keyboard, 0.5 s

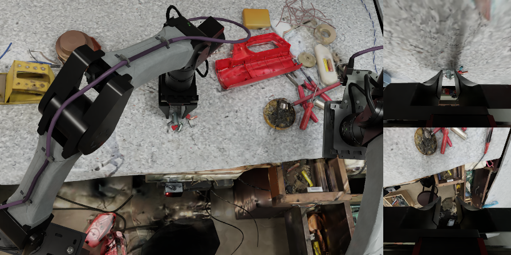R 368 667 222, 16 94 31, 99 -15 -7, 39. L 66 830 354, -1 100 0, 100 1 4, 31. Camera 843, 12 93 35, 99 -13 0

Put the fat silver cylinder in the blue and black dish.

R> f1 L> d1 r4 w1 l1 x10
